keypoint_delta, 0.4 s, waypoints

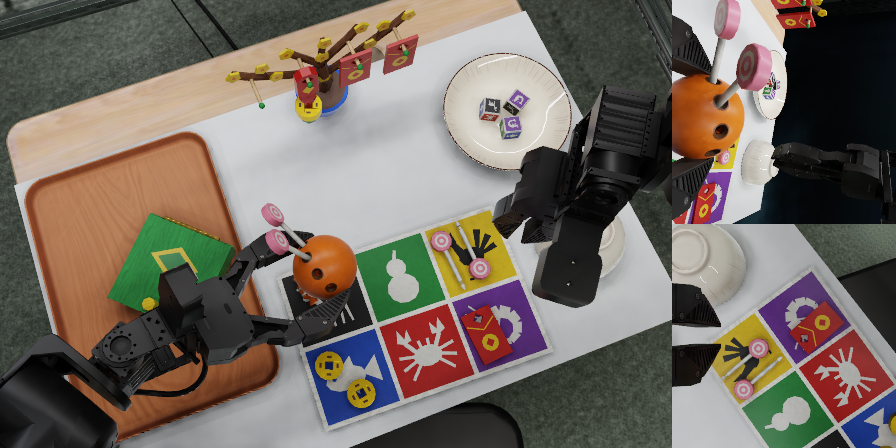R 221 763 205, 0 100 -1, -96 0 29, 16. L -10 761 156, 82 31 48, 53 -9 -84, 76. Camera 877, 0 96 26, 100 0 0

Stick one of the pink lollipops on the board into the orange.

R466504499499499513505500491 L536507554492487477563472421
